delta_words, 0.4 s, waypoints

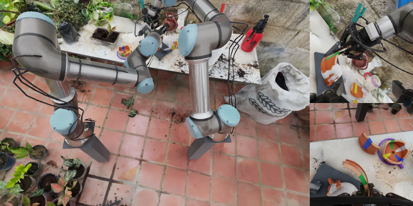R -26 773 1006, -28 95 -16, -91 -20 36, 9. L 42 652 839, 20 44 88, 69 -70 19, 87. Camera 947, 2 87 49, 100 -2 0

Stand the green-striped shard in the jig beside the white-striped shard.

R left 9 down 78 away 26 tipaway 5 ccw 18 tipright 3 close 9 L down 1 away 1 tipaway 0 open 1
